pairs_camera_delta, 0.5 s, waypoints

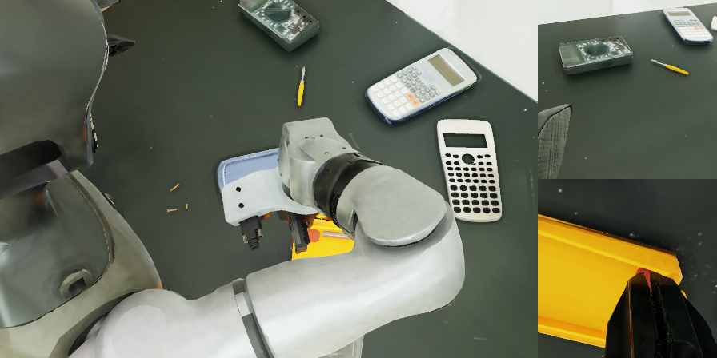R 37 60 709, -1 50 87, -17 -85 49, 1. L -191 -203 734, 91 -14 40, 35 78 -52, 82. Camera 695, 0 -48 -88

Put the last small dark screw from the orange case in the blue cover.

R: position x=-19 y=-33 z=+19 rotation rx=+0.5 ry=-18.0 rz=-32.7 grip=-1 | L: position x=+0 y=+0 z=+0 rotation rx=+0.0 ry=+0.1 rz=+0.1
